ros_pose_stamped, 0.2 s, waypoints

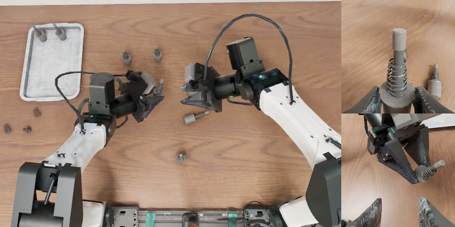R 314 15 191, 1 86 -51, 100 -5 -5, 36. L 347 98 122, 48 -75 -46, -79 -59 14, 26. Camera 28 39 888, 32 2 -95, 0 -100 -2
right_pose: {position: {x: 0.3142, y: 0.0154, z: 0.1910}, orientation: {x: -0.638, y: -0.591, z: -0.340, w: 0.357}}
right_gripper: {position: 0.0360}
left_pose: {position: {x: 0.3468, y: 0.0985, z: 0.1223}, orientation: {x: 0.779, y: -0.351, z: 0.435, w: 0.285}}
left_gripper: {position: 0.0257}

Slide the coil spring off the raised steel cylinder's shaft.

right_pose: {position: {x: 0.3169, y: 0.0144, z: 0.1899}, orientation: {x: -0.642, y: -0.589, z: -0.340, w: 0.354}}
right_gripper: {position: 0.0358}
left_pose: {position: {x: 0.3136, y: 0.0834, z: 0.1383}, orientation: {x: 0.665, y: -0.419, z: 0.494, w: 0.372}}
left_gripper: {position: 0.0000}
